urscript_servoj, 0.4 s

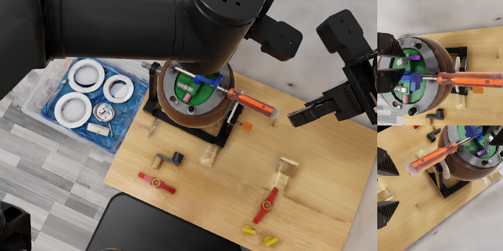R joints -146 -19 150 -89 -112 50 44, 467 -142 237, -7 24 -97, 82 -55 -19, 43. L joints 51 168 61 -86 42 60 -79, 484 80 246, 1 17 -98, -100 3 0, 19. Camera 211 -4 884, 21 9 -97, 42 -91 0
servoj([-2.5559, -0.3321, 2.6192, -1.5606, -1.9597, 0.8787, 0.7767]) # right
rq_move(153) # right
servoj([0.8874, 2.9290, 1.0574, -1.5007, 0.7391, 1.0415, -1.3709]) # left
rq_move(211) # left

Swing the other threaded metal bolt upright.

rq_move(152) # right
servoj([0.8940, 2.6178, 1.2093, -1.7245, 0.8443, 1.0407, -1.2213]) # left
rq_move(214) # left
